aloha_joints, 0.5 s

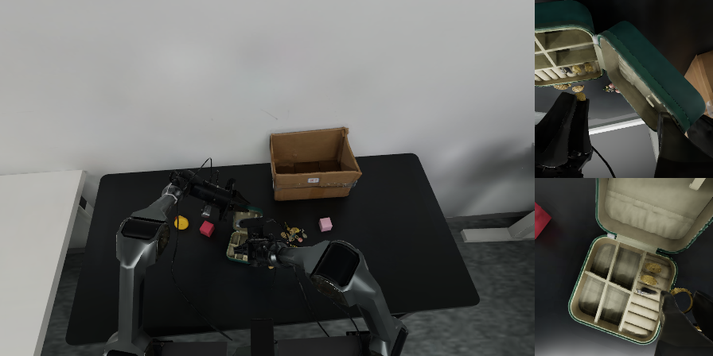R joints 53 121 -69 -44 33 84, 316 -3 60, 44 0 -90, 8 -100 4, 21. L joints -10 137 -98 -60 64 -51, 430 35 110, -6 -78 -62, 96 -21 18, 18. Camera -80 -5 1050, 55 -4 -83, -5 -100 1
[-0.168, 2.389, -1.702, -1.045, 1.113, -0.896, 0.18, 0.931, 2.117, -1.203, -0.771, 0.568, 1.463, 0.21]

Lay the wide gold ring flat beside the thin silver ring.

[-0.168, 2.389, -1.702, -1.045, 1.113, -0.896, 0.17, 1.032, 2.207, -1.334, -0.802, 0.745, 1.738, 0.17]
